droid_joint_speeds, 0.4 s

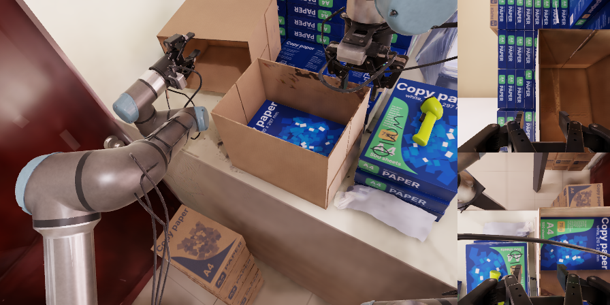R joints 80 -100 95 -85 -90 35, 433 -248 354, 0 0 -100, 71 70 0, 57. L joints 76 -33 67 -214 -123 -90, 875 71 282, 68 -73 -1, 0 0 -100, 58. Camera 3 -3 846, 60 6 -80, -19 -96 -22

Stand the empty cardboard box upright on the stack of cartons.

[0.00, 0.00, 0.00, 0.00, 0.00, 0.00, 0.35, -0.02, 0.05, -0.10, 0.06, 0.02, 0.00, 0.35]
